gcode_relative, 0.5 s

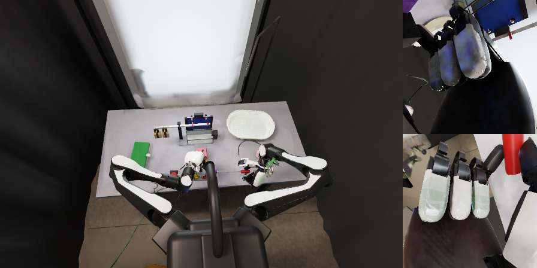R 258 -246 71, 50 14 -86, 87 -4 50, 17, tips 33 90 71, 37 50 76, 25 72 2, 41 69 -11, 56 66 -23. L 266 -4 143, -2 -77 -64, 100 -3 1, 27, tips 29 -100 73, 31 -51 80, 11 -76 7, 25 -76 -5, 40 -76 -18. Camera -139 41 1219, 50 -3 -87, -5 -100 1

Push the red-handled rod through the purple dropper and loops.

T1 G91 G1 X0.2 Y-0.1 Z0.0 A-0.1 B0.0 C-0.1 S0.0
T2 G91 G1 X-0.5 Y0.4 Z-1.0 A0.2 B0.3 C0.0 S0.0
T2 M100 (thumb) 0.4 3.9 -1.0
T2 M100 (index) -0.1 -3.0 -1.2
